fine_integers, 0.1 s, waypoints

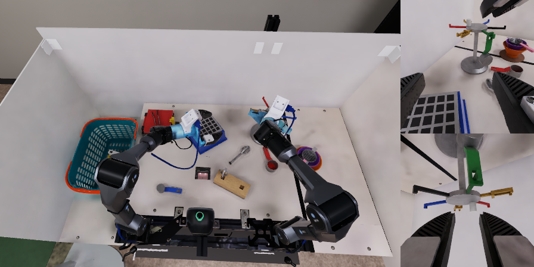R 412 -235 378, 72 -31 -62, 45 89 8, 37. L 393 -5 333, 40 -87 -27, -91 -42 0, 95. Camera -89 29 1077, 50 3 -86, 4 -100 -1
41186,-23458,37845,5615,21756,-1677,3698,39256,-474,33273,17604,-11271,13350,9472

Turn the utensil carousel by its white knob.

45959,-24439,36865,4252,20654,-2462,3628,39267,-466,33180,17647,-11234,13428,9597
